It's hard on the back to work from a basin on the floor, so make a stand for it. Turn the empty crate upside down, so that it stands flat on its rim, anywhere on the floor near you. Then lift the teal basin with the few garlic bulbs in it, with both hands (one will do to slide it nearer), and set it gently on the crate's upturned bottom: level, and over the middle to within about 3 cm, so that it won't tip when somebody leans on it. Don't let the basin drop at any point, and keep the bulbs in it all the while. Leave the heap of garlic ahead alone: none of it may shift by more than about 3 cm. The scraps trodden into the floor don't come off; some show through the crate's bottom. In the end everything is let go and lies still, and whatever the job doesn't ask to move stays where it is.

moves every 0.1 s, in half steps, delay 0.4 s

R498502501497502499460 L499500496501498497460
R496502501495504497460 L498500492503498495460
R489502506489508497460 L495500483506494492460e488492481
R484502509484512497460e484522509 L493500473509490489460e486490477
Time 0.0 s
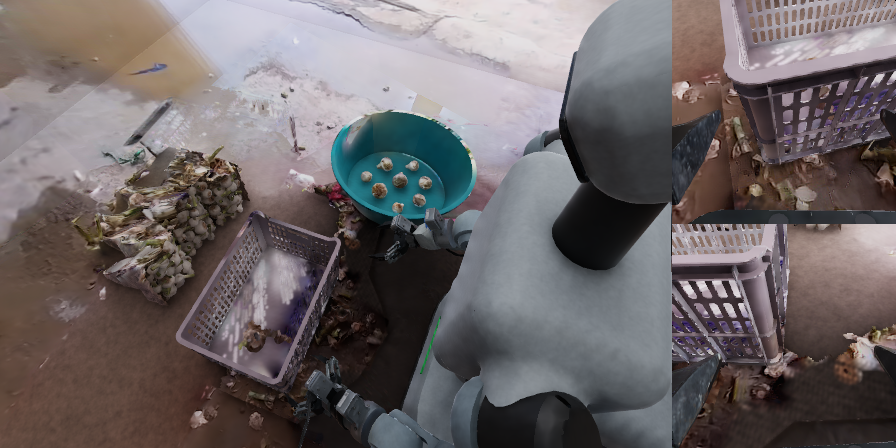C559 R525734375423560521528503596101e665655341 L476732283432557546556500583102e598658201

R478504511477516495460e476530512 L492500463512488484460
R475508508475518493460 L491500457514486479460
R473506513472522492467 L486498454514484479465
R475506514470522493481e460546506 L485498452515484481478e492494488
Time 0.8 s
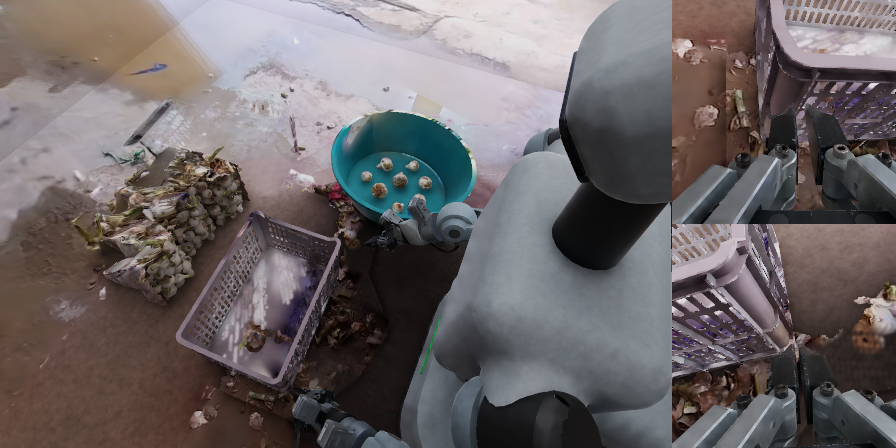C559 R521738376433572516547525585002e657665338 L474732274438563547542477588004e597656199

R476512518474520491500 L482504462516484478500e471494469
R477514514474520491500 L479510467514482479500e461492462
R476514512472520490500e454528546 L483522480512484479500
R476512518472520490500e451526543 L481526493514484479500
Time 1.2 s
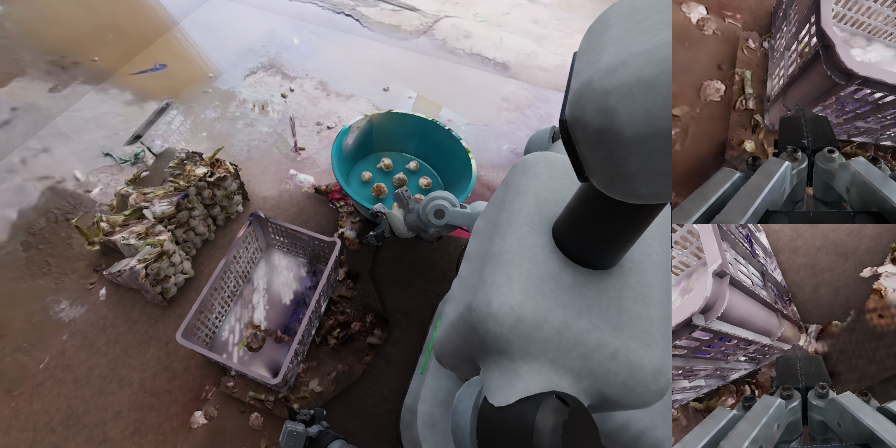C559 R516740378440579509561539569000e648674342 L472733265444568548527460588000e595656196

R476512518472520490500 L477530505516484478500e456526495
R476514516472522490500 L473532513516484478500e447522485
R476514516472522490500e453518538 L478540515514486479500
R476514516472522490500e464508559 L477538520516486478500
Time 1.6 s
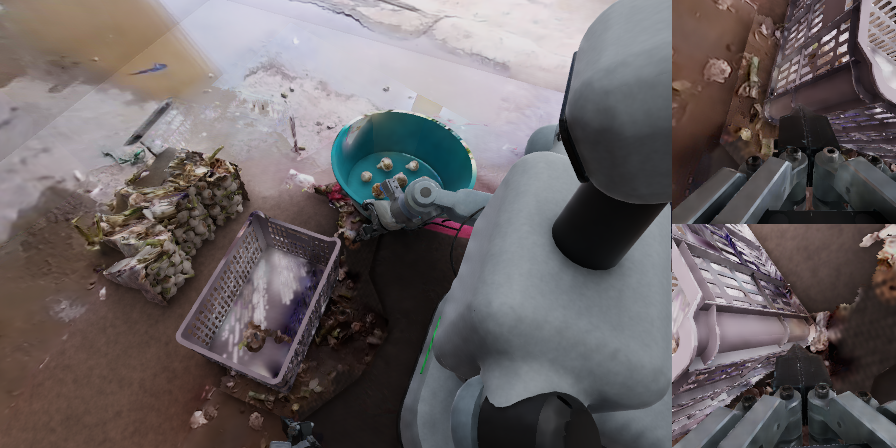C559 R511743380446584499573547549000e639679352 L469735260449571549508447584000e589658193

R481516519474520489500 L476538518517484476500e449526499
R478516511470522491500 L474536519516484478500e441514487
R478516515470524491500e465502549 L478540515514486477500
R478516515472522490500e470494564 L479540519516484476500
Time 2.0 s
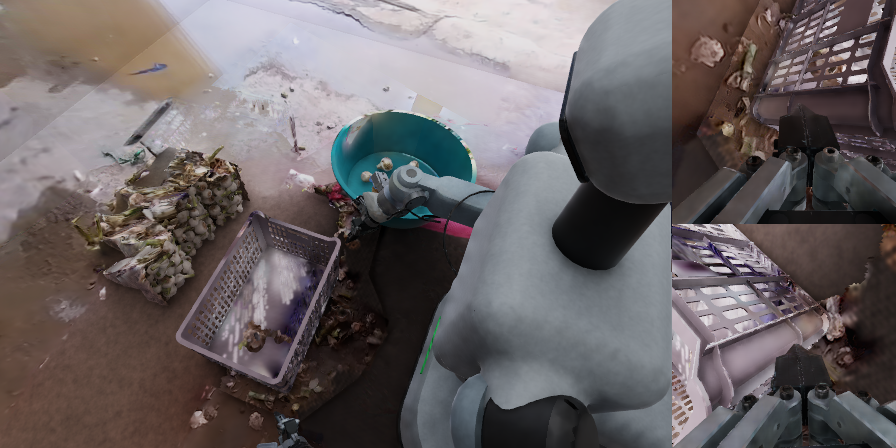C559 R507745381450586489582550528000e629684356 L465740263454572552492438578000e582663194

R483518518473520488500 L474538517516484478500e446514496
R480518510469520489500 L479538519516484476500e440502483
R477516514470522491500e465496541 L479542513514484477500
R478518515472522490500e469492548 L478540517516484476500
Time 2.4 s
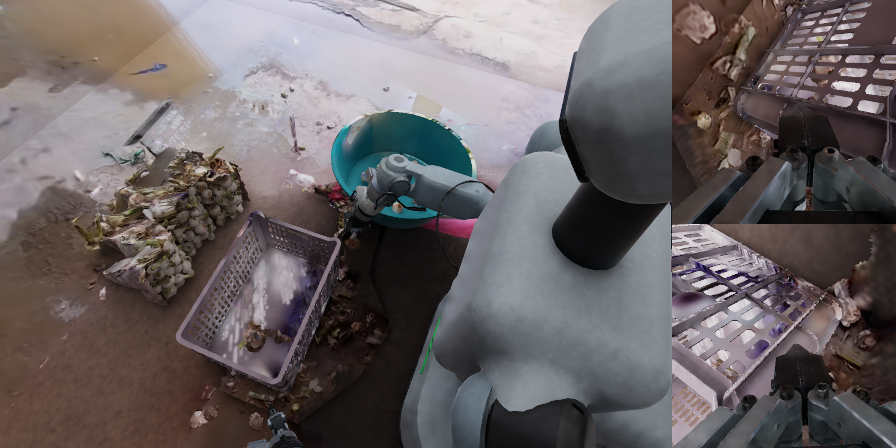C559 R502748383454586476588548501000e620686365 L459748267461572557470432566000e571669195

R480530515477516488500 L478540515516484476500e446508500
R477536507479512488500 L476538518516484478500e439502492
R476540503486508488500 L481540512512488479500
R478538503492506488500e464492532 L487534511509490482500
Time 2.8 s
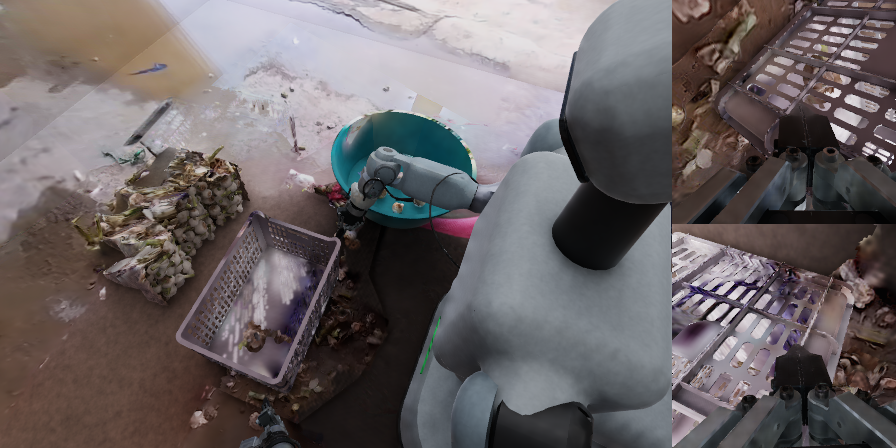C559 R497751385455582464589539478000e613686372 L455755272466571562451431553000e561673195

R483532499493504492500e473488536 L486524509508490487500e466502500
R493520504 L494514506506494492500e471490488
R494518502499500496500 L496514499502498493500
R492516500499500496500 L495512504503496495500
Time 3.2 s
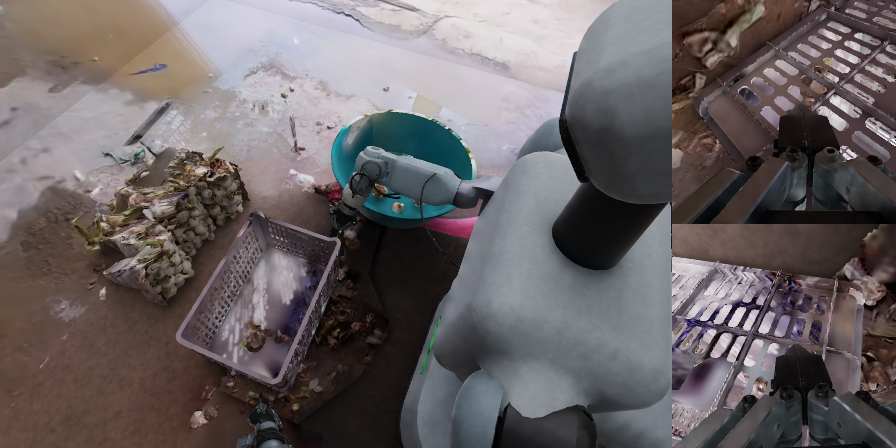C559 R493757386459581458590528466000e604686376 L450762276470569566436434539000e552675197

R489516499 L495510504503496495500
R492514500499500496500e486494517 L497510505505496494500e478492490
R494514500e487492519 L495508504505496494500e475488487
R493514504501500496500 L496512499
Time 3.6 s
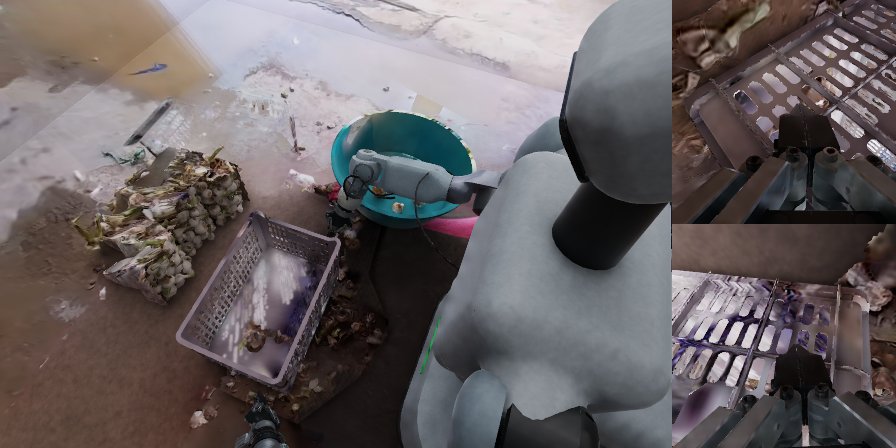C559 R491762386461581456590524465000e601685380 L449764277472568568430437534000e547675196

R494514500 L497510503503498495500
R494506500 L498506501
Le492496496
Le494494494
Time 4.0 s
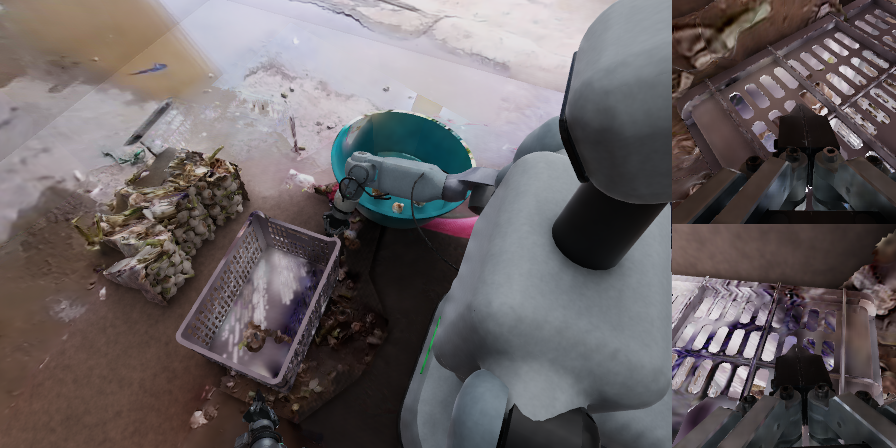C559 R489764386463582455591522464000e598684382 L448766278472567569427439530000e544674196

hold
hold
hold
R498504494 L502500506
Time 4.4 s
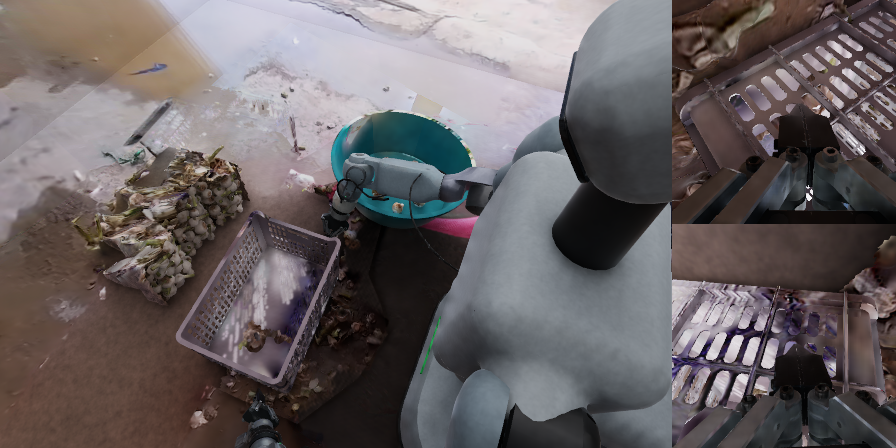C559 R489766386464582455591521464000e596684382 L448767278473566570426440528000e543674196

R496506489 L506498511
R492506475498498501500 L514496523
R490506468 L520498531500500500500
R493504479 L518500524
R495498483 L517496522e499492490
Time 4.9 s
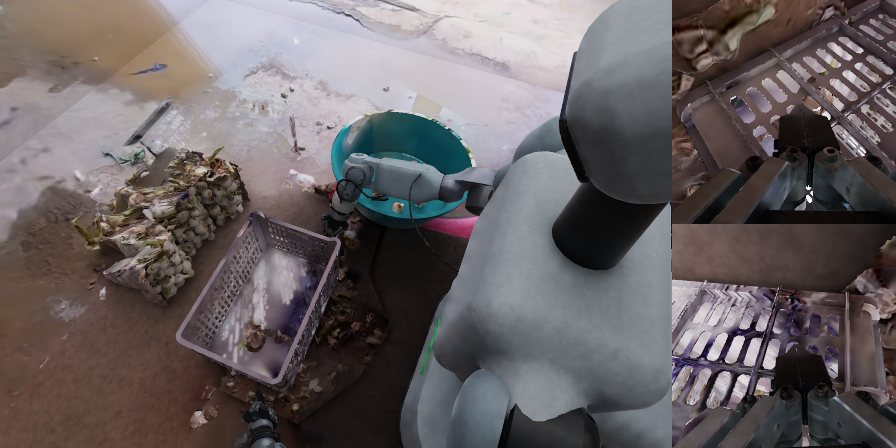C559 R488766386464582456591521464000e596684382 L447767278473567569425440528000e542674196

R494494481 L514496519e497492490
R492494475e504498505 L516494524
R494494475e502496508 L515496522
R495492472 L520492525
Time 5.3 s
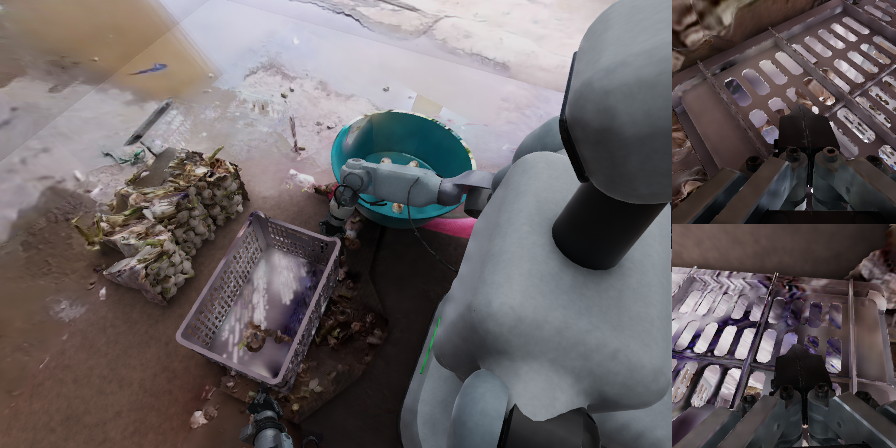C559 R487767381464582455591521465000e595685381 L450766283472567569425440528000e544675196

R496490466 L525490528
R497488463 L529488531
R496488461496496501500 L527488533506504498500
R496486461494496502500 L529486533506504498500
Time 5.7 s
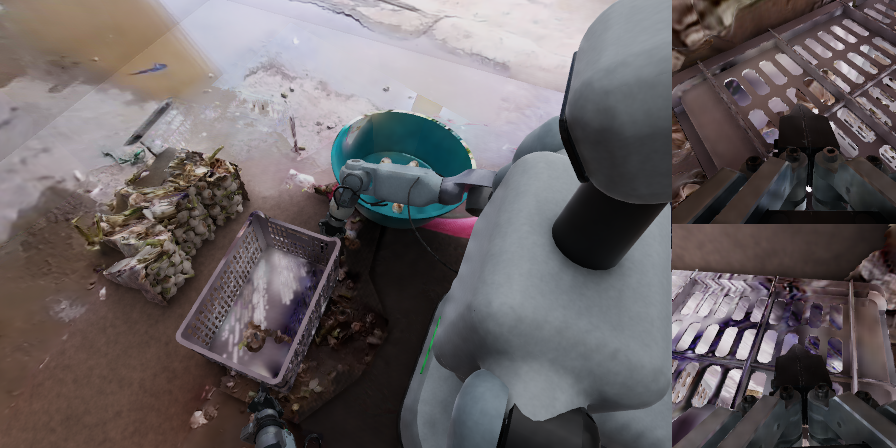C559 R486767381464583457591521464000e596685382 L450766283471568568425440528000e544674195

R496484459495494504500 L531484532506506498500
R494484462493496504500 L528484535508506500500
R490484461493496504500 L522484535508506500500
R488484462493496504500 L520484536508506500500
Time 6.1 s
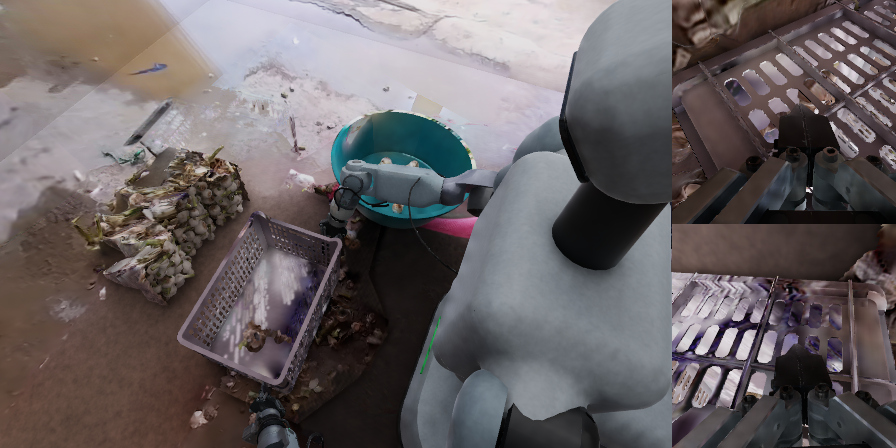C559 R488767381465584458591520464000e597685381 L451766282470569566425440528000e545673195

R487486464494496506500 L520484536508506500500
R487486464494496506500 L520484536508506500500
R487484464493496504500 L520484538508506500500
R487484464493496504500 L520484538508506500500
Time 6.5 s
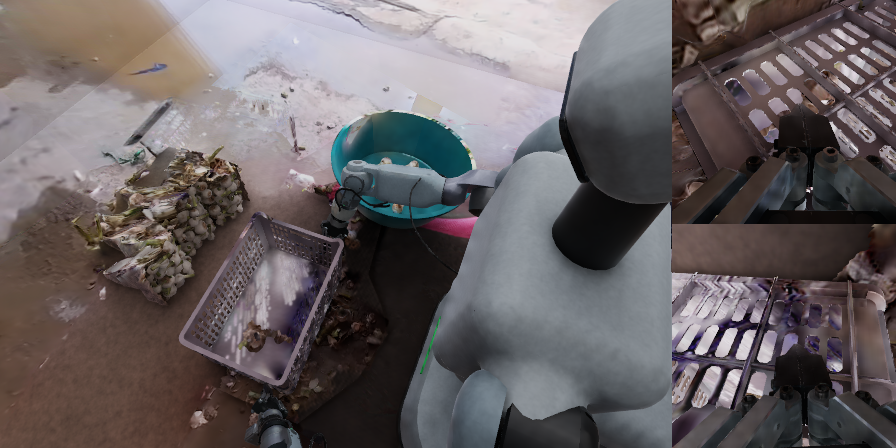C559 R489767381466584458591519464000e598685381 L452766282470569566425441528000e546673194

R487486464493496504500 L520484536508506500500
R492480461495496510500 L525480534508506500500
R497474457496496514500 L531474532508506500500
R511462448494494514500 L544462526508506500500
R518452444495494516500 L553450523508504500500
R528442441493494517500 L564442518508504500500
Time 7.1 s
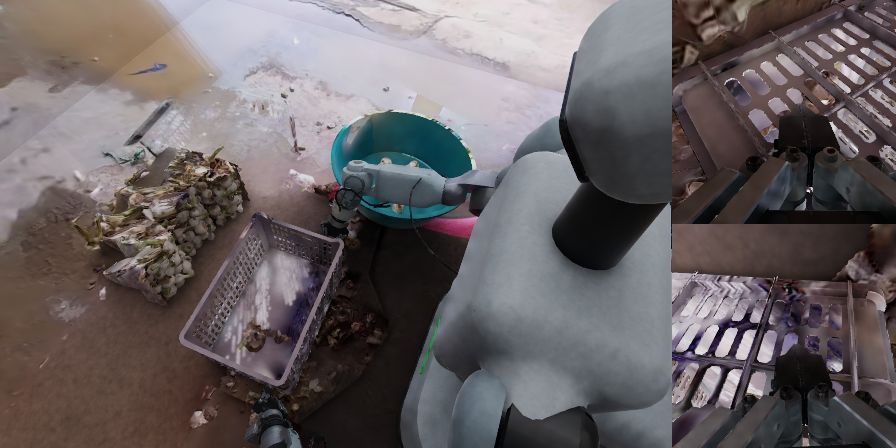C559 R489767381465584459591520464000e599685381 L452766282470569566425441528000e546672194

R535436437493492517500 L570436516510506499500
R536434436493492517500 L569432514511506501500
R536434436491492518500 L569432514509506501500
R537434438491492518500e570490461 L569432514508506500500e558460478
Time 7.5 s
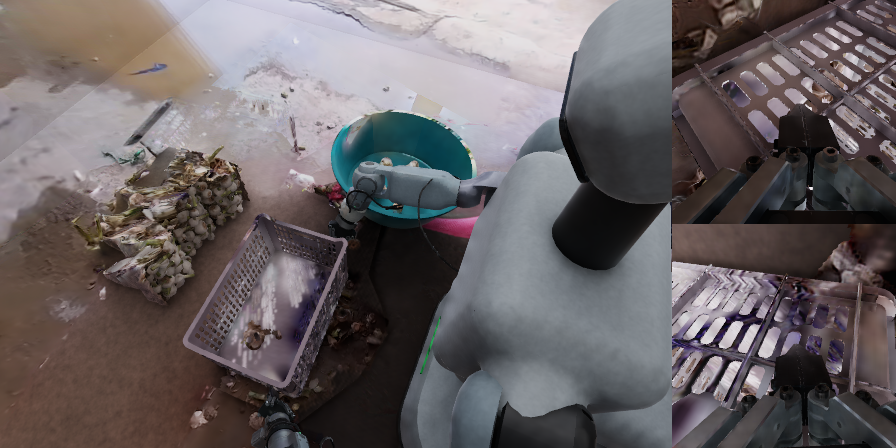C559 R494762378460582460590526465000e609684379 L458762279470570565424441528000e551668190

R537434438493494517500e567488454 L569432514510506499500e560462483
R537434438493494517500 L567430514511504501500
R538434440493492517500 L569432514511506501500
R540434441493492517500 L570430516511506501500
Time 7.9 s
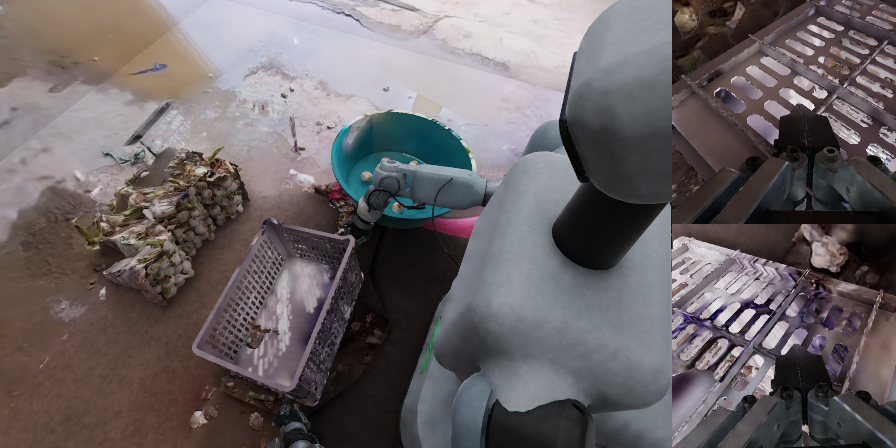C559 R503755374456579458589532466000e622681377 L467755275469570565424441528000e559660183

R540434441493492517500e563474455 L569430514510506499500
R529436447493492517500e551480455 L556432518510504499500
R515438453493494517500 L541432523511504501500e544468501
R488440468495494518500 L510436532511506503500e523490505
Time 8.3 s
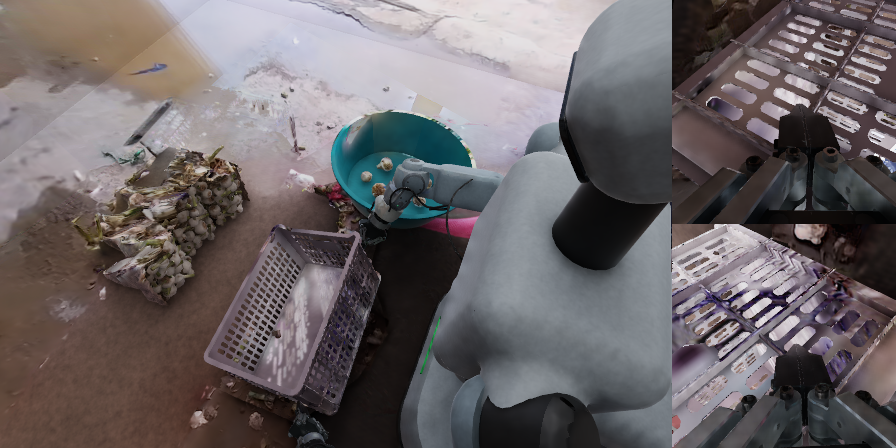C559 R514744368449575457586540468000e637677370 L479745269469570565424441528000e571650178

R468444479498496520500 L485442538510506505500
R444446490498496520500 L460444546510506505500
R432450498500496519500 L448448548510506505500
R425458501500496519500 L440454550510506505500
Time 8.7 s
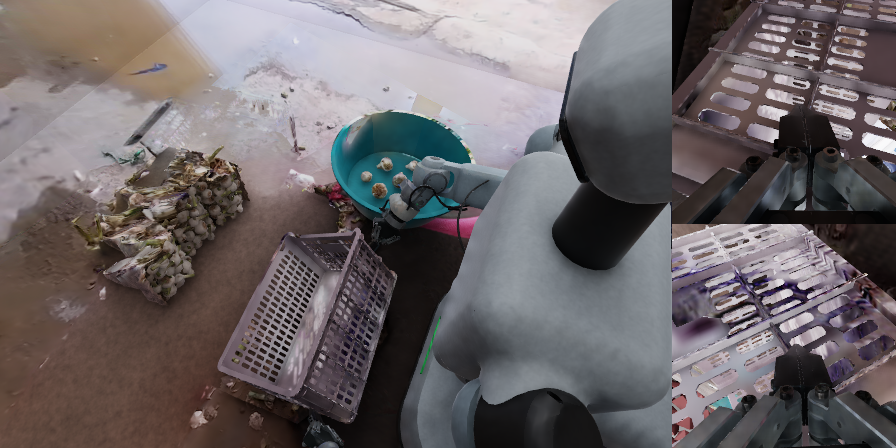C559 R520737365445571456584546470000e646672365 L486737266469570564424441527000e579642176

R428468498499494517500 L442464548508504504500e461552516
R428476498500494515500 L442474548508504504500e462560525
R427480496500496515500 L440476550508504504500
R426482492497496511500 L443480552507504502500
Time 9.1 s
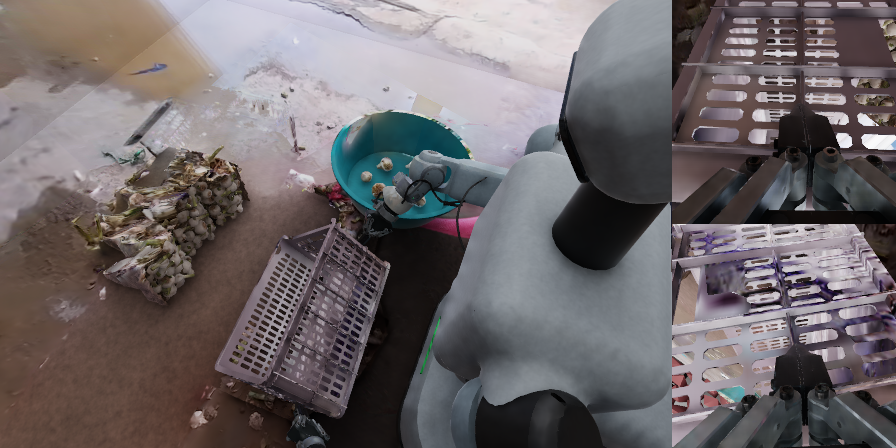C559 R511729368438566458578555471000e642675366 L476729269468568566426439527000e574645176

R428484491496494508500 L445482553507504502500e451554530
R427488489495494506500 L447486552507504502500e456560541
R425490488495496506500 L446488555509504501500
R429492487496496508500 L450490554509506503500
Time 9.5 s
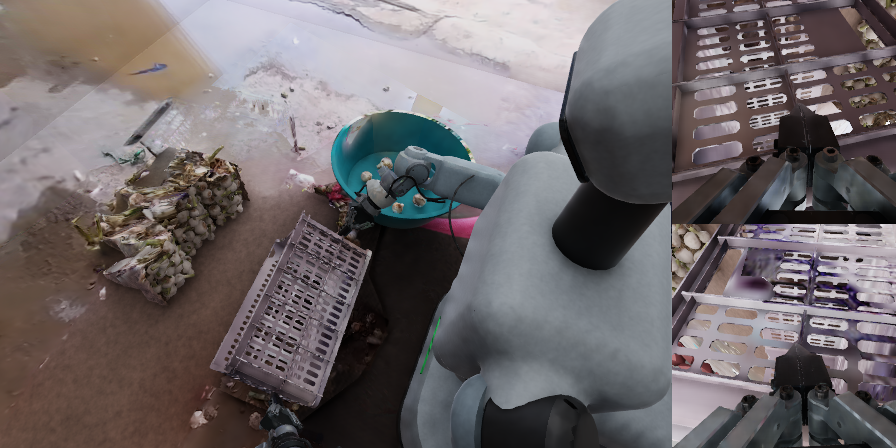C559 R498726373433562460574562473000e633679369 L464726273467566567427437526000e566654179

R432494484496494508500 L454492552508506504500e459546542
R441492485494494506500e450506520 L462492546507506502500e468546546
R447490485494494506500e457502522 L467490542509504501500
R463486489495494506500 L475486533509506501500
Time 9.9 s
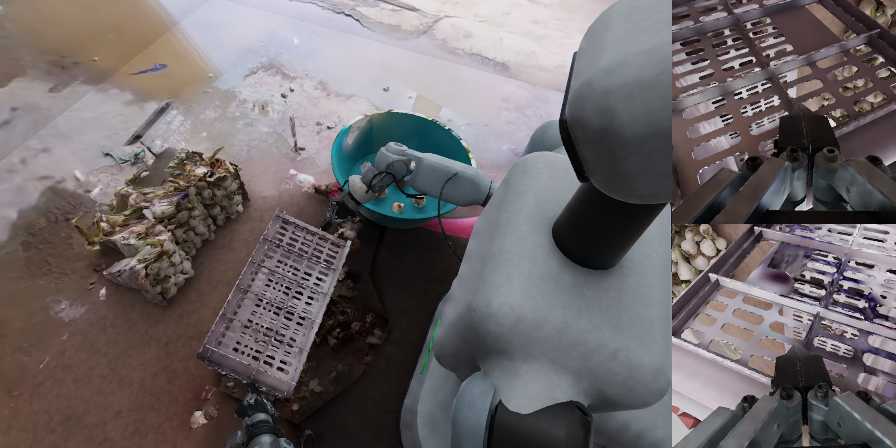C559 R484727378432562461573563473000e620683374 L449727279466566567427436526000e555664186

R472484492495494506500 L483486524507506502500
R485486498495496506500 L488486510507504502500e499520523
R496490508497496505500 L493492498505504503500e510520524
R512504511 L500506485506502506500
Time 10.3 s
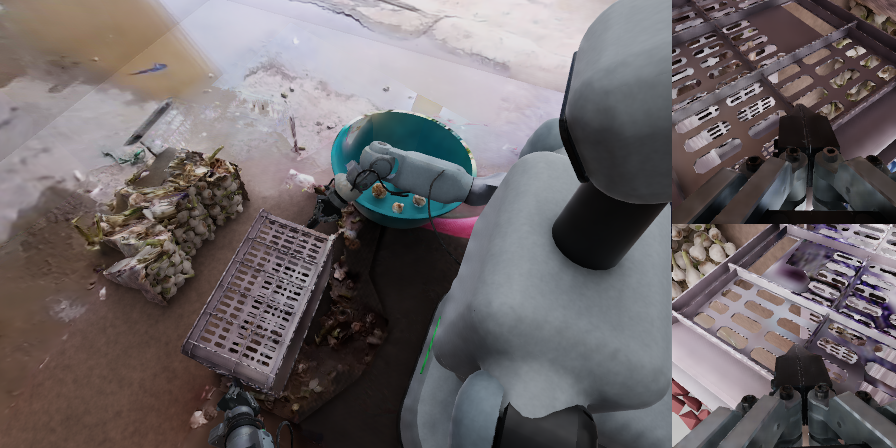C559 R474729381432561460572564474000e611684377 L440728282465566567428436526000e548671192

R522520516501502504500 L507520475505500509500
R537544509504504505500 L526546471505498509500
R546556498504502507500e555486495 L535554477506500513500
R545556490504500507500e556482503 L540556479506500513500
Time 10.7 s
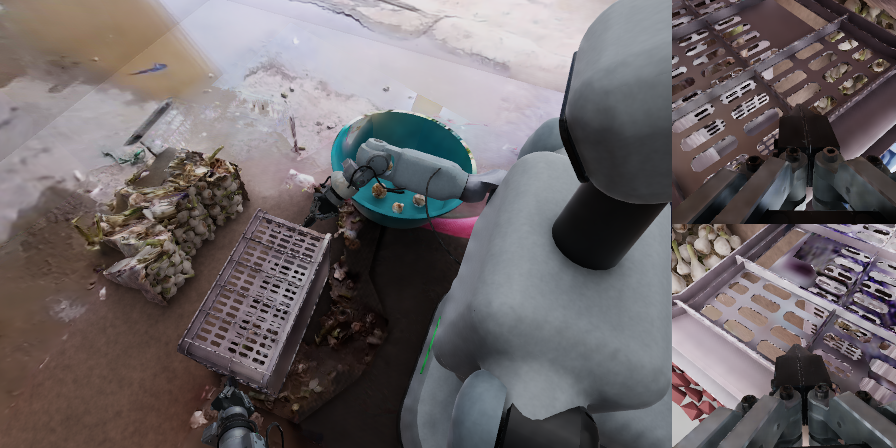C559 R472727382431559458571565474000e609684379 L438727282467564570429434526000e547674195

R543552491503500503500 L534548483504498511500
R534542489501500504500 L529540487502498508500e517476476
R522526495e525482519 L518522492e494468460
R518520497e524476530 L518524492501502502500
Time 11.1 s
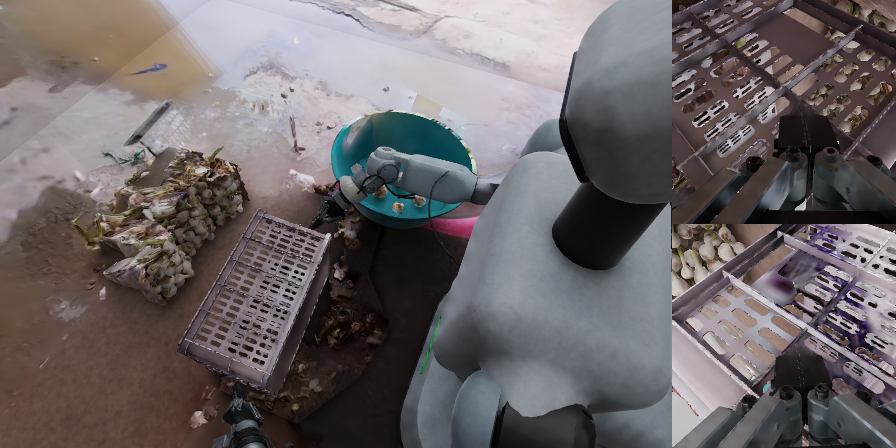C559 R478734384427555461566571475000e616683378 L441734277460556573437426523000e555674195

R518522497503500501500 L518520497504502505500
R518524492 L519524494e495480478
R517520495e517482522 L515520495501500502500e486472469
R513514496501500502500e516476531 L513518496499502504500
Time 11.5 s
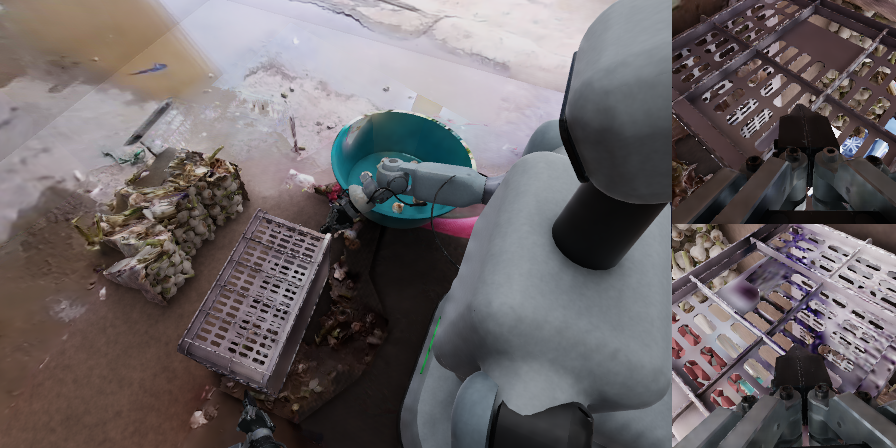C559 R483741383425553461564573476000e623680379 L445740275456552573442422521000e559670192

R512514498 L516516499
R513516494 L512514498503500501500e488482481
R514516498501500502500 L512512498e482478476
R511514496e510480526 L513516496
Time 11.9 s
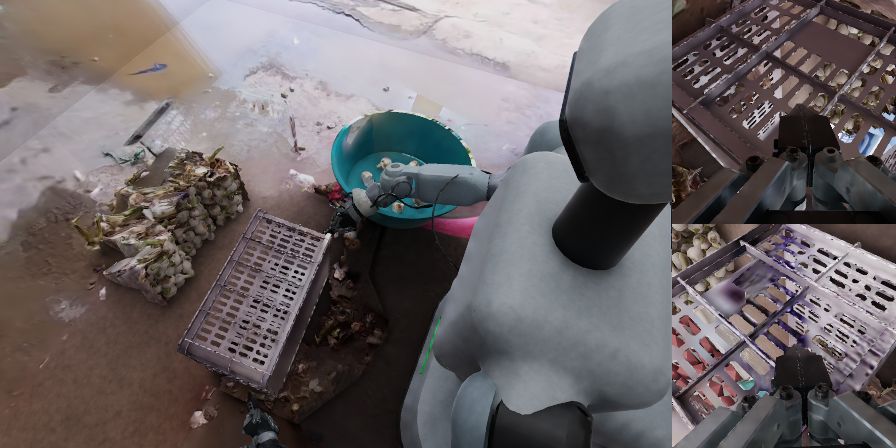C559 R485744382424553462563574477000e625678382 L447744274455549574445419520000e559667189

R510510497e507480529 L508508500
R506504500 Le494492494
hold
hold
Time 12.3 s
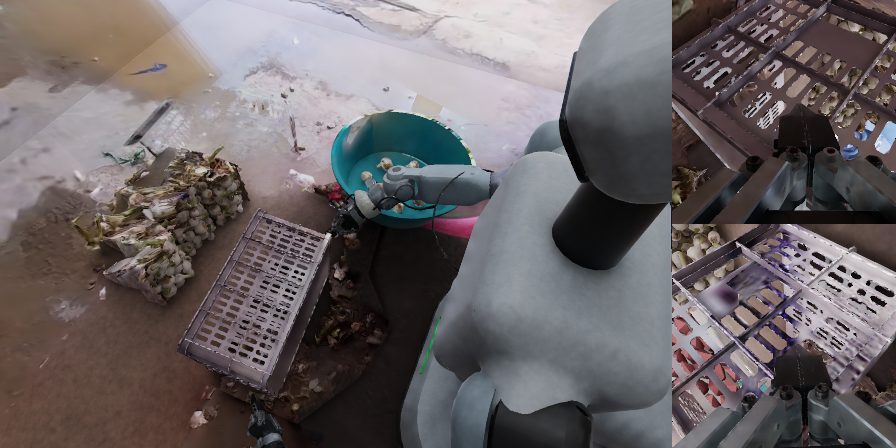C559 R487745382423552463562576478000e627676384 L449745273454548575446418519000e557665187

hold
hold
hold
hold
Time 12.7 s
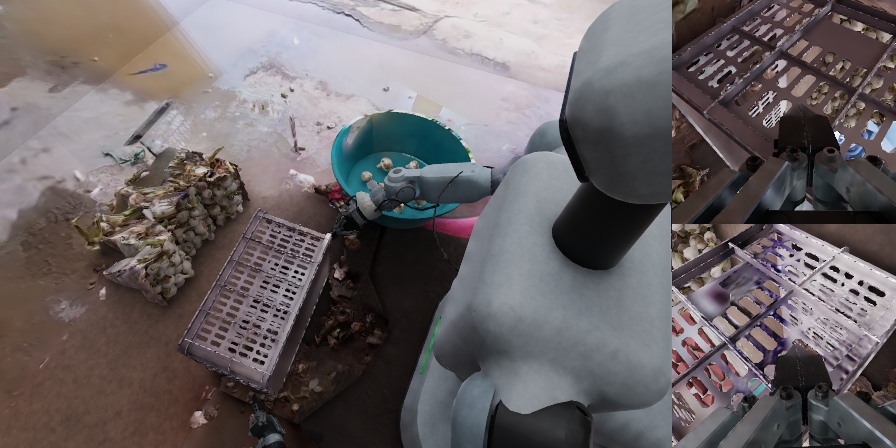C559 R488747381423552463562575477000e627674387 L449746273454548575446418519000e556664186

hold
R500500492 L506500505
R498502486 L511502509501500502500
R499502469 L519500521
R499502458e505492509 L524500530e501490491
R498498454e504490513 L523494533e496488489
R501496462 L522494529
R499494465 L519492526
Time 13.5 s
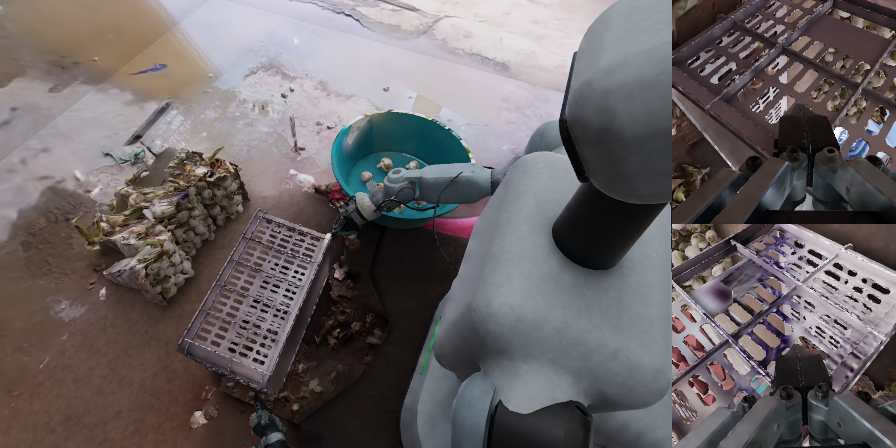C559 R487746380423552463562575477000e627674387 L451747274454548575446418519000e557664185

R505484456 L526484530
R509476449496494501500 L535476531
R512474450497492503500e515486508 L535472531506504498500
R506470452495492504500e512486511 L529468533506506500500
